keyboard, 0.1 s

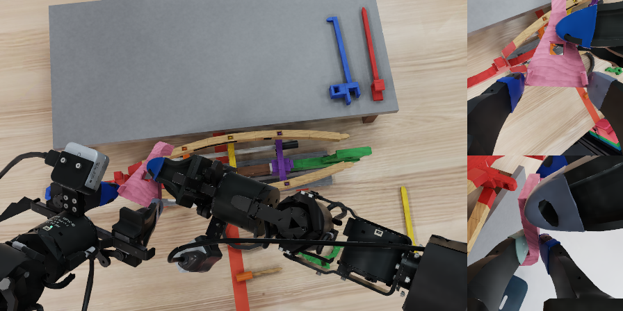R -96 649 161, -86 32 40, -37 -93 -6, 10. L -118 652 123, 49 70 52, 87 -32 -38, 57. Camera 824, 0 97 26, 100 0 0

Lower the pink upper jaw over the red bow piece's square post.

R> f1 s1 x10 L> d1 f1 s1 x12
